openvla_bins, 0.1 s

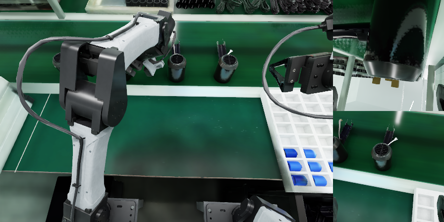R 287 -103 370, -13 -42 90, 98 -17 7, 98. L -152 -198 609, -71 -5 70, -33 91 -27, 97. Camera 571, -1 -45 -89

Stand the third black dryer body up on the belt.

128 128 128 128 128 128 255 124 132 121 133 139 121 255
